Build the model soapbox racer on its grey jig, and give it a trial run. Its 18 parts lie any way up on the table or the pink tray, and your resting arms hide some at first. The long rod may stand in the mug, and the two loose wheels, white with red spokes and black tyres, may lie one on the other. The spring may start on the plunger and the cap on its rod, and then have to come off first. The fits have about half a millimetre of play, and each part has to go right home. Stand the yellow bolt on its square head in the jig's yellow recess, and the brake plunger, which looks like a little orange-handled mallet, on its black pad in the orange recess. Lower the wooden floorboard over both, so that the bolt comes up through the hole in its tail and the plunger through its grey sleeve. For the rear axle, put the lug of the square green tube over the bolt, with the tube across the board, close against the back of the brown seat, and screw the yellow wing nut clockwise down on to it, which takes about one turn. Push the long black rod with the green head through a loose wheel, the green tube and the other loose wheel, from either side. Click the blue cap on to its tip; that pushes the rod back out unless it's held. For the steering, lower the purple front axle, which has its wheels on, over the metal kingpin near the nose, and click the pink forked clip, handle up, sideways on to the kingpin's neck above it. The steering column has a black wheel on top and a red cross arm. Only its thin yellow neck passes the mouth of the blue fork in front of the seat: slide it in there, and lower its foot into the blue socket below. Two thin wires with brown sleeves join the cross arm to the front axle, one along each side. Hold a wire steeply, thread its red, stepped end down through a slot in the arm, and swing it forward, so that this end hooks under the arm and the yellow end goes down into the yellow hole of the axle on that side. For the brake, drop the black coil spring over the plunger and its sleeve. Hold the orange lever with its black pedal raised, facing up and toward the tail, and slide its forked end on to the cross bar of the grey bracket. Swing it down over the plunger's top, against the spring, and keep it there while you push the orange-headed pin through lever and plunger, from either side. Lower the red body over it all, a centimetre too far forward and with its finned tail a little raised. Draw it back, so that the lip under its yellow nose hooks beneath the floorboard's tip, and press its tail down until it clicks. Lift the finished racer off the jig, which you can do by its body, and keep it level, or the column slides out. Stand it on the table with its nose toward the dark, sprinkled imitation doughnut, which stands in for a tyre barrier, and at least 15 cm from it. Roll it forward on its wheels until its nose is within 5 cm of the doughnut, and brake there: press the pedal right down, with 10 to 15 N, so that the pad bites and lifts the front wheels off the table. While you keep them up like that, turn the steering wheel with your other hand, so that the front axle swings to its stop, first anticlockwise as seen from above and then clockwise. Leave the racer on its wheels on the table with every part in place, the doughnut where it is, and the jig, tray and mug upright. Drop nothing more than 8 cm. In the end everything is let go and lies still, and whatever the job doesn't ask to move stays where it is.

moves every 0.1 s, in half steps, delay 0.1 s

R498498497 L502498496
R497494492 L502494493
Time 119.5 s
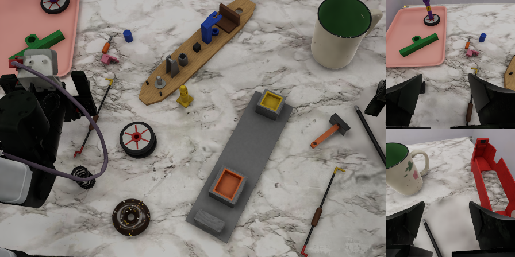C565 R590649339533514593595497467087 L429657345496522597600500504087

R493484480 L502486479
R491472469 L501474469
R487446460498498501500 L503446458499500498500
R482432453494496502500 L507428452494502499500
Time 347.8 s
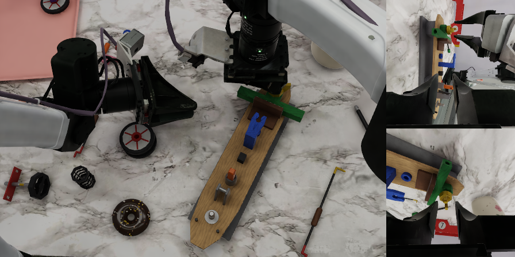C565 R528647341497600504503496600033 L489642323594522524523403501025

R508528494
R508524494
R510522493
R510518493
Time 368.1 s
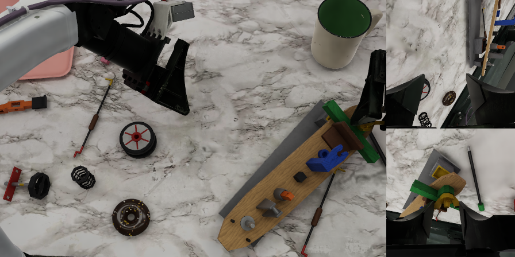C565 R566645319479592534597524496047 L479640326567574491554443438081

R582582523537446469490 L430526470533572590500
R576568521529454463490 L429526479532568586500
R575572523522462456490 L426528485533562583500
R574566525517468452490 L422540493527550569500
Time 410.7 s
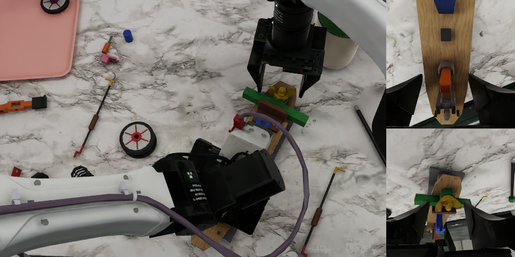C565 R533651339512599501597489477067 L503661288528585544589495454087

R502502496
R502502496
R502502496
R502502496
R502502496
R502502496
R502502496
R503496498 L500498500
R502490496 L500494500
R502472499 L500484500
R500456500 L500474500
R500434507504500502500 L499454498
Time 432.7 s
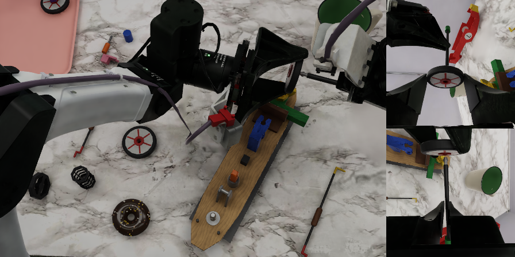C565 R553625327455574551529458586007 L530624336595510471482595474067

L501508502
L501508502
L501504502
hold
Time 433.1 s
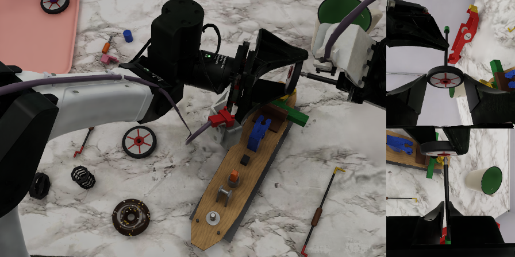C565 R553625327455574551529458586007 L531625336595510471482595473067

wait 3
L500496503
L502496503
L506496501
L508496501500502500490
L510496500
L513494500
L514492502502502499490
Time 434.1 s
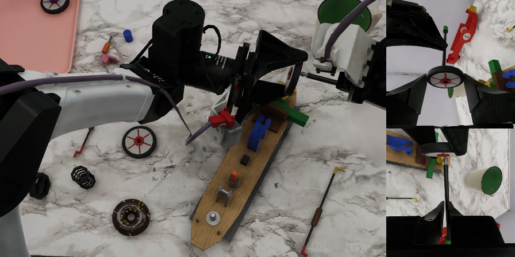C565 R553625327455574551529458586007 L531626336595510471482594473067

L516488501
L517488500
L516490498
L516488498503504498490
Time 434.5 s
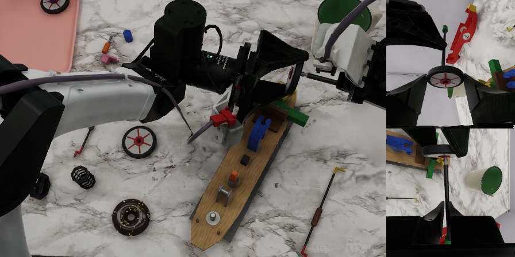C565 R553625327456574551529458586007 L531626336595510471482594473067

L515488496
L515486496
L514486495
L514486495
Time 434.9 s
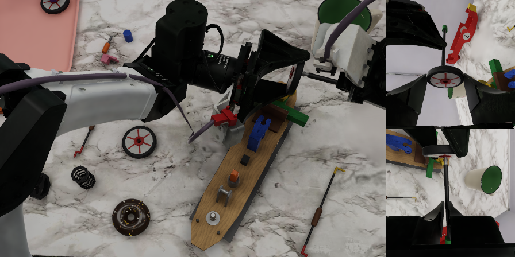C565 R553625327456574551530458586007 L532626337595510470482595473067

L511488494
L510490493
R496500498 L508494491
R496500498
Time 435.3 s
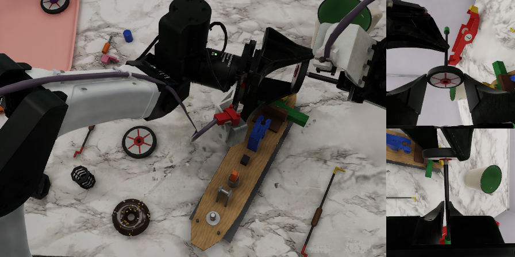C565 R553625327456574551530458586007 L533625336595509469482595475067

L497500502
L495500506
L495500506
L495500506
L495500506
L495500504
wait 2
L500500500
L502500499498498501490
L506500498500496503490
L510502497500494503490
L514502499500492503490
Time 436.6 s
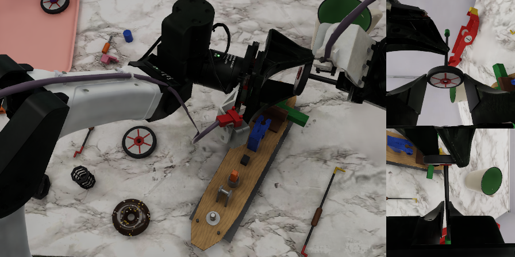C565 R553625327455573551529458586007 L534625335594510468482595475067

L520502500500492503490
L523502498500492503490
L525502496497494502490
L526502498498494501490
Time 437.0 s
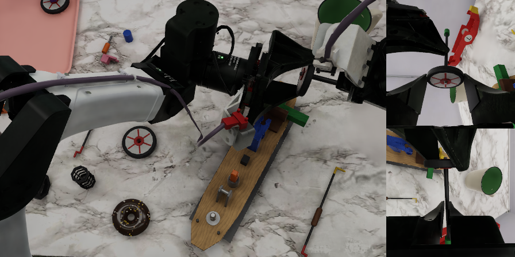C565 R553625327455574551529458586007 L536625335595510470482595475067

L528502497
L528502497
L528502497
L528502497
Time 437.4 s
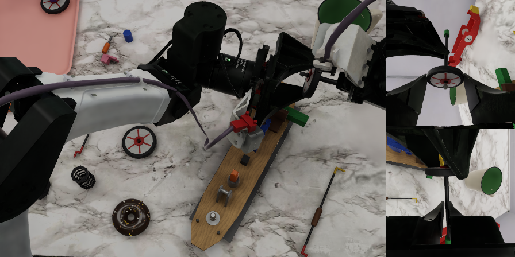C565 R553625327455574551529458586007 L538625334595511471482595475067

L528502497
L523502498
L519502498
L516500501
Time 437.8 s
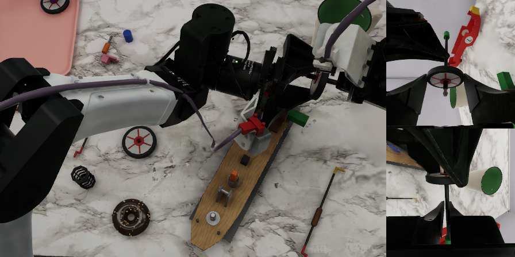C565 R553625327455574551529458586008 L540625333595511471481595475067

L513500500
L511500502
L511500502
L511502502
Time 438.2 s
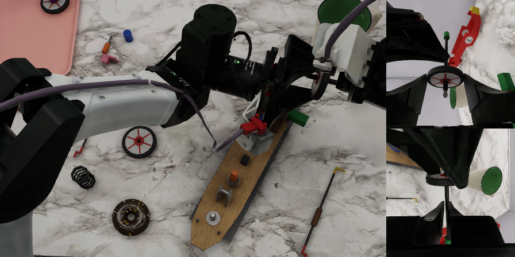C565 R553625327455574551529458586008 L541625333595511471481595475067

L508500501
L505500504
L501500504
hold
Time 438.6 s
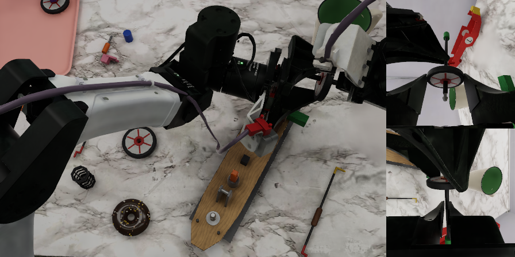C565 R553625327455574551529458586008 L542626333595511472481595474067

hold
L500500503500500500520
L500500503500500500520
L500500503500500500518
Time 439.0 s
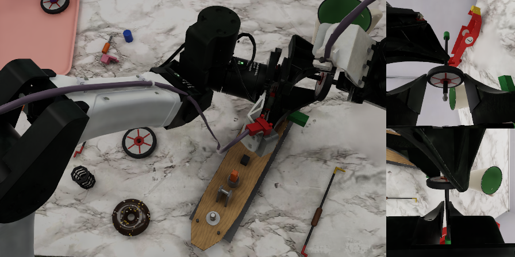C565 R553625327456574551529458586008 L542625333595511472482595474077

hold
L497504500
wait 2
L495502504
L494502505
L485502506
L478502507
R503504498497502500493 L458498511
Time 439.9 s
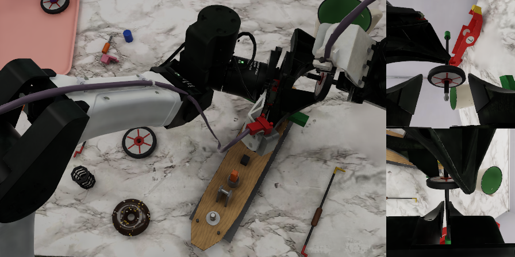C565 R553625327456574551529458586008 L542625334596510472482595474086

R508510497 L442496513
R516526488491506502493 L425490514
R523542480487510502493 L411478512
R535568466478516504493 L409460509497502500500
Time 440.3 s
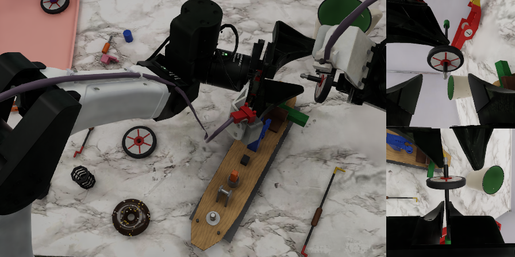C565 R554627326456575550530460587008 L535627340596511475482594472086

R542582456475520506493 L410452503493498498500
R547594449472524509493 L424462482480486497500
R549596448472526509493 L437478467465476497500
R540582460477526510493 L454488452448458494500
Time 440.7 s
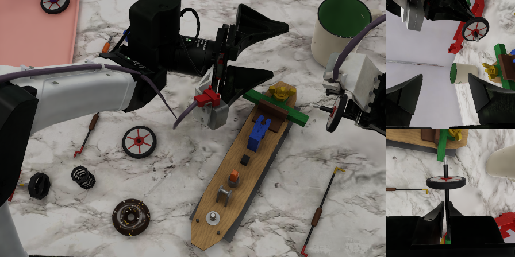C565 R562642317461583541539474588008 L522623343598509480484593467086

R530572470482522509493 L468486451438442491500
R509552488487516510493 L478484451433430488493
R493540500492512509493 L481480454431422485493
R478524511496508508493 L475486466428414484484
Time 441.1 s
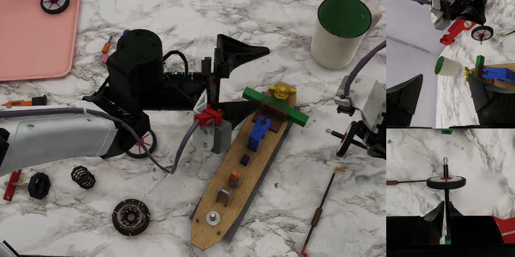C565 R567653311464586535549485586008 L516627331600508501494579439083

R470514517498506507493 L467494473424410485489
R470506517499502506493 L462504476422408486481
R474504515 L455520477419406489489
R485500514 L449536476415406494481
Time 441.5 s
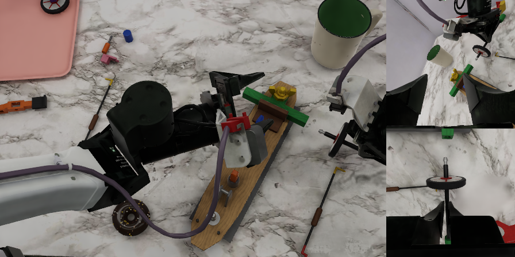C565 R565655312463586534551488585008 L516625319594508533524554420063

R491496514 L442548473413404498489
R492496513 L441548475413404498481
R494496512 L445534474419404496488
R494496512 L451532482428412494489
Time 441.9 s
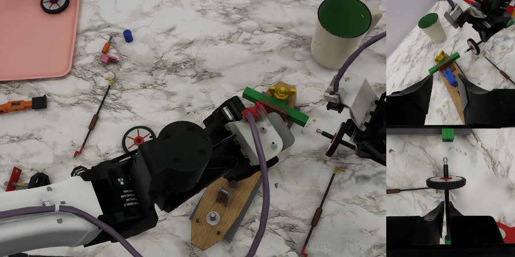C565 R564656312463586534551489585008 L514630308576527560556521420042

R494496512 L456542488438422497500
R494496512 L467558510451438502500
R496494511 L481576522464452505500
R497492510 L492576526478468507500
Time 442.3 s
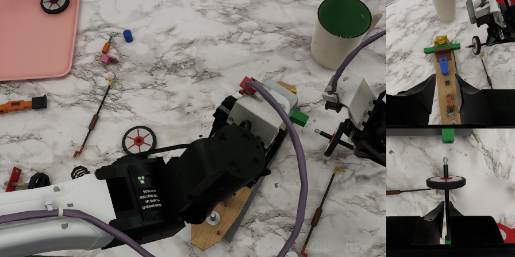C565 R563656312463586534552489585008 L514633304555544571580497440035

R499492508 L500562530488480504500
R500492507 L503540533497488500500
R499494506 L508526534502492496500
R500496503 L513518528505496494500
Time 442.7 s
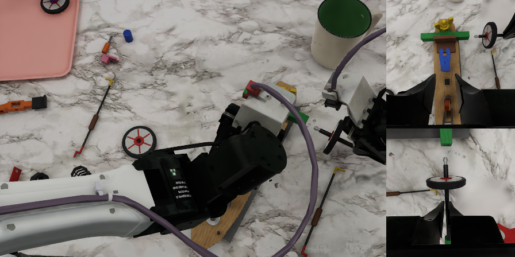C565 R563656313462586535552488585008 L514644306546553572585497448035

L515518524504498492500
L513516520504498495500
L508514517
L504510512
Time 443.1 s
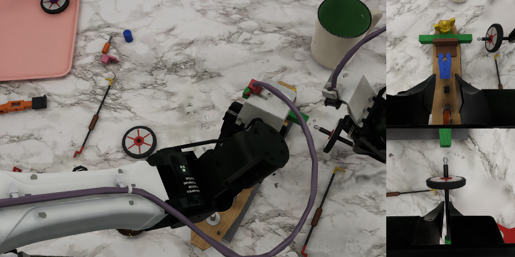C565 R563655314462586535552488585008 L516648309545552573586496449035

L504504509
L502500509
L499498506
L498498504
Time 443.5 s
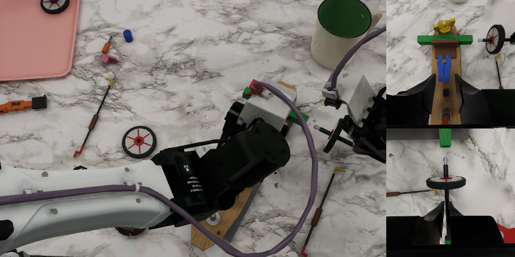C565 R563655314462586535552488585008 L517649310545551573586496450035

L498500504
L498500504
L497500502
L496502501
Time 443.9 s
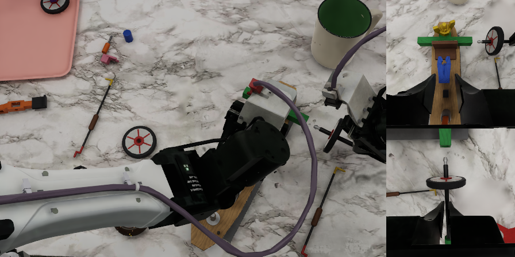C565 R563655314462586535552488585008 L517649311546550573586495450035

L494504499
L493506498
L493506498
L496504498
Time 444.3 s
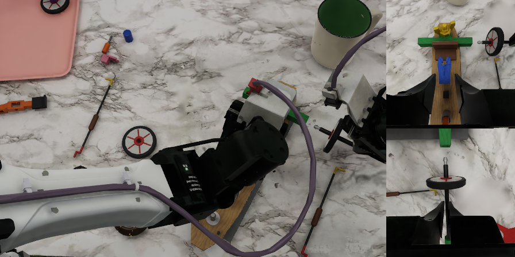C565 R563655314463586535552488585008 L517649311546550573586495450035

hold
hold
L500498500500500500473
L500498500500500500473
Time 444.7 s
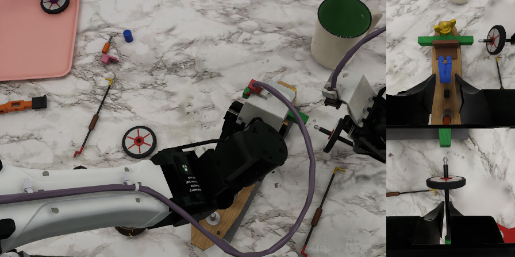C565 R563655314463586535552488585008 L517650311546551573586496449031

L500498500500500500481
L500498500500500500490
L500498500500500500490
L500498500500500500490
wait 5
R498500501
R495500504500502500493
R492500506
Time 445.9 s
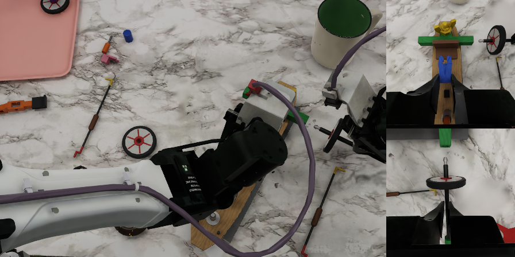C565 R563655314463586535552488585008 L517650311545551573586496450019

R490500507
R490502510
R493502510
R494504509
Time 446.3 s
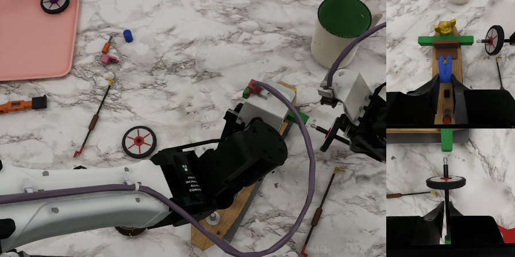C565 R561655314462586535552488585008 L517650311545551573586496450019

R497506510
R499504508
R499504508
R499504508
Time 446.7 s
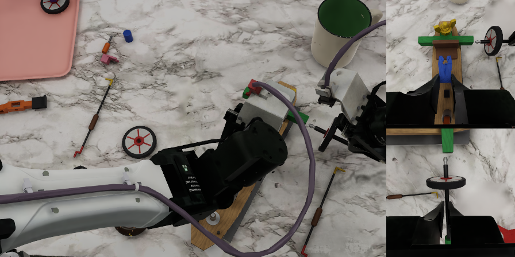C565 R561655314463586535552488585008 L517650311545551573586496450019

R499504508
R499504508
R500502507
R501500504
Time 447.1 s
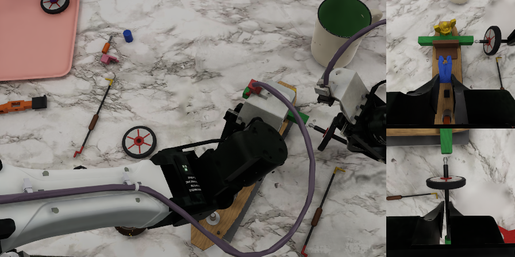C565 R561655315463586535552488584008 L517650311545551573586496450019

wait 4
R500500500
hold
R497500502498498501493
R495500504
R492500506
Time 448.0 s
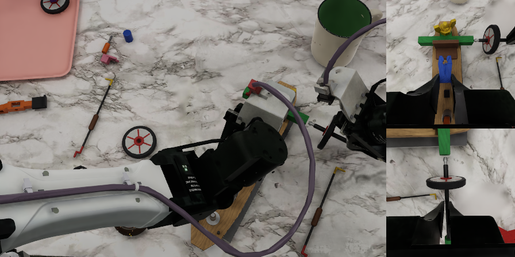C565 R561655315463586536553488584008 L517650311545551573586496450019

R489498506498496501493
R489498506
R489498506500494500493
R491498504
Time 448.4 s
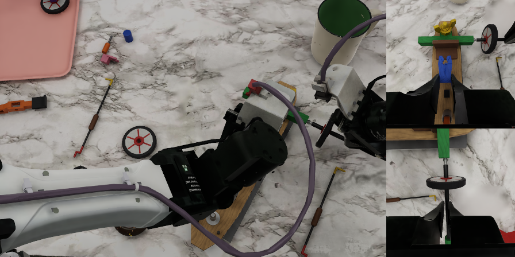C565 R560655316463586535552488585008 L517650311545551573586496450019

R489498506
R489498506
R489498506
R491500504
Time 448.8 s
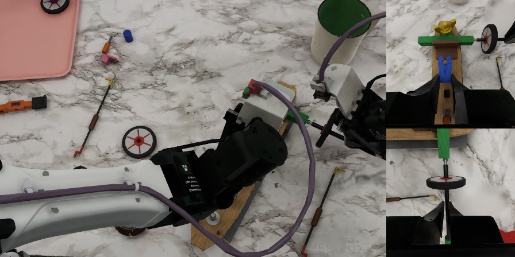C565 R560655316463587534552488585007 L517650311545551573586496450019

R491500504
R491500504
R491498504
R491498504
R495498504
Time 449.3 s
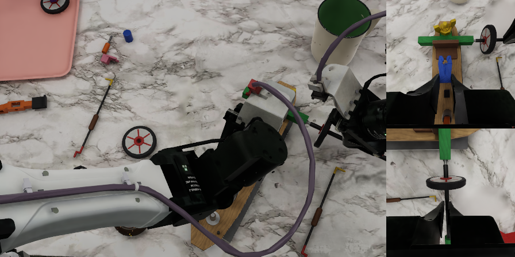C565 R559655317463587534550488586007 L517650311545551573586496450019

hold
R503498498
R503498498
R503498498
R503498498
R503498498
R502498496
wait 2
R498498497
R496498498498502501493
R491498502
R488498504497506500493
R485498506496506498493
R480498510496508498493
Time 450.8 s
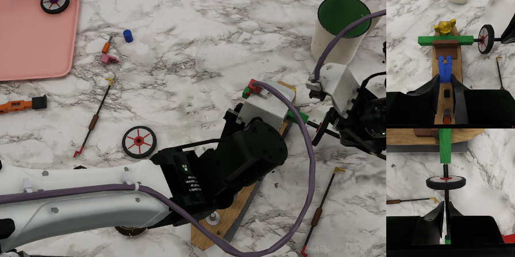C565 R558655317462586534550488586007 L517650311545551573586496450019

R476498515496506498493
R475500516497506500493
R473500518
R473502518
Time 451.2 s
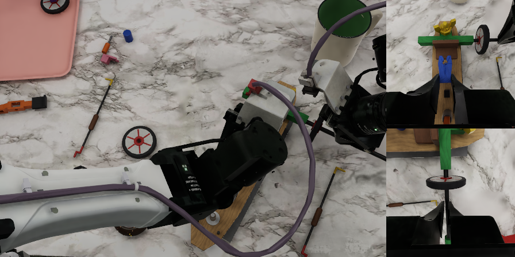C565 R556655318463587533552489585007 L517650311545551573586496450019

R473502518
R472502519
R478502517
R478502517
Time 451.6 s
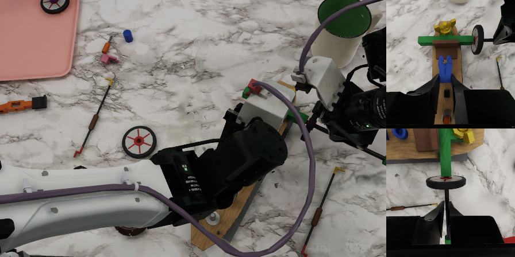C565 R553655320464587533552489585007 L517650311545551573586496450019

R478502517
R478502517
R479502516
R479502516
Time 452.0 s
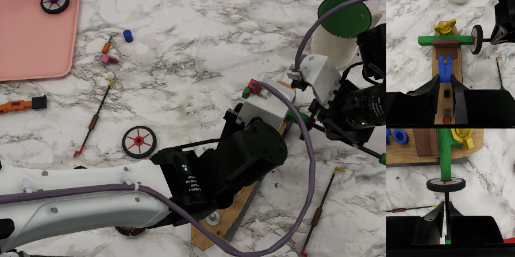C565 R552655320464587533552490585008 L517650311545551573586496450019

R481502514
R481502514
R481502514
R481502514
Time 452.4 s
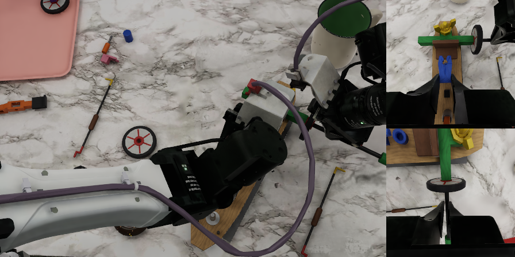C565 R552655320465588533552490585007 L516650311545551573586496450019

R482500513
R486500511
R490498510 L504498499
R490498510504500505494 L504498499
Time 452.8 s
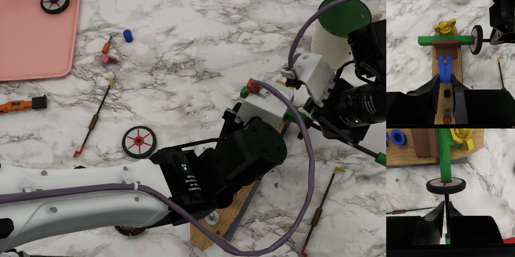C565 R551655321466588532553489584007 L516650311544551574587496450019

R490498510504500505494 L504498499
R490498510504500505494
R490498510504500505494
R490498510504500505494 L503498500
R490498510504500505494
R490498510504500505494
R490498510504498505494
R490498510504498505494
R492498509
R493498508502500503494
R496498505
R498498504
R500498503501500502494
R501500502
R501500502501500502516
R500500503501500502516
R500500503501500502514
R512504493
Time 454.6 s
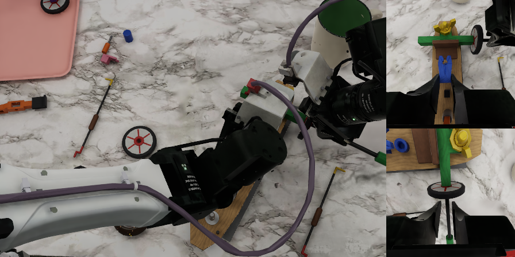C565 R549655323463587534553489584021 L516650311544551574587496450019

R522508486494504492500
R521510484492504493500
R521510484492504493500
R519510486494502492500
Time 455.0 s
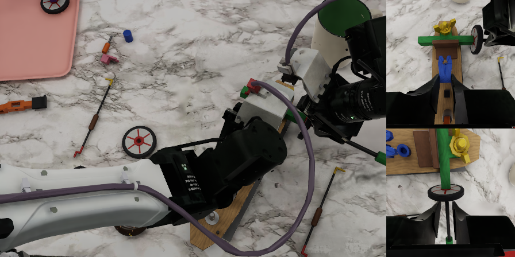C565 R548654323462586535552489584021 L516650311544551574587497450019

R518508487494502492500
R517500490495502494500
R516494491
R517476490501500502505
